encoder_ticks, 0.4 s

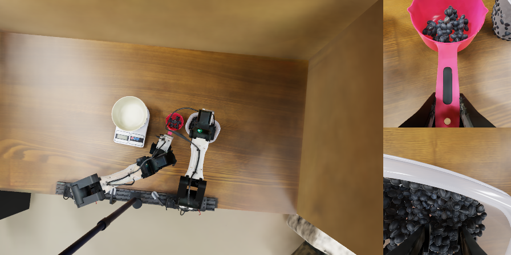R joints -6 105 68 -42 9 -1, 364 -312 51, 18 -17 -97, -11 -98 16, 25. L joints -62 117 69 -12 -29 -38, 286 -124 39, 64 -17 -75, -28 -96 -2, 20. Camera 271 -250 1342, 7 1 -100, 10 -99 0
1985,3245,2824,1572,2153,2038,25,1340,3376,2835,1913,1713,1614,20

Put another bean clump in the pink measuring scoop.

1985,3252,2841,1564,2151,2043,26,1340,3376,2835,1913,1713,1614,0
